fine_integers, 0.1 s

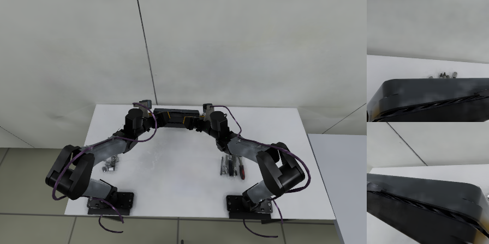R 363 -56 148, 68 62 -39, 39 -76 -52, 93. L 374 114 160, 78 -50 -38, -27 -81 52, 93. Camera -136 -11 947, 51 1 -86, 3 -100 1
36344,-5562,14776,-21592,-1447,-11278,9300,37396,11355,16016,21941,306,12336,9300

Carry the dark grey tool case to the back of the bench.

35880,-1408,16918,-20872,-1593,-11207,9300,35336,11868,17033,21270,-1058,11541,9300
